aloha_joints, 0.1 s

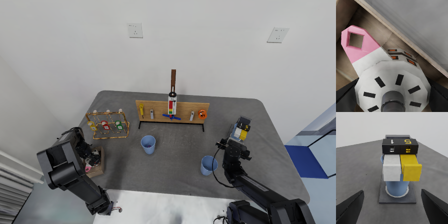R joints 13 65 16 33 38 12, 331 -341 146, 86 -44 -26, -46 -89 0, 69. L joints 36 93 56 -52 2 -115, 222 451 43, 0 -1 -100, 50 87 -1, 74. Camera -101 2 845, 67 4 -75, 7 -100 1
[0.627, 1.623, 0.980, -0.913, 0.029, -2.003, 0.82, 0.221, 1.134, 0.274, 0.576, 0.659, 0.206, 0.76]

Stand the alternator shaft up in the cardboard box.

[0.623, 1.637, 0.965, -0.878, 0.028, -2.005, 0.68, 0.221, 1.134, 0.274, 0.576, 0.659, 0.206, 0.76]
